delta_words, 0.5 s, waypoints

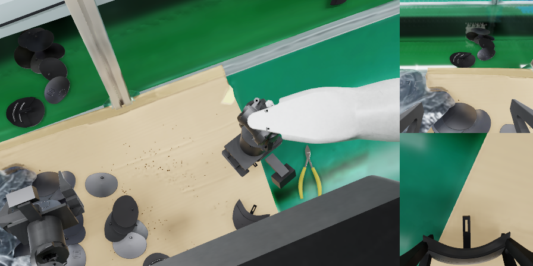R 108 973 290, -1 100 -1, -77 -1 -63, 69. L -303 846 192, -35 37 86, 93 1 38, 89. Camera 989, 0 94 33, 100 0 0

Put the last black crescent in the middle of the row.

R left 8 up 42 near 14 tipaway 0 close 41 L left 7 down 5 away 22 tipnear 7 cw 12 tipright 2 close 49
